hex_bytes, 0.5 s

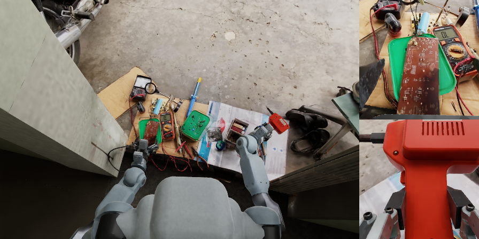R 497 1368 473, 62 62 48, 61 1 -79, 41. L -193 1339 416, 10 53 84, 99 0 -12, 100. Camera 1516, -1 93 36, 100 1 0

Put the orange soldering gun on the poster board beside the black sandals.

8DC821AB57B47D6825FFF800800800800800800007
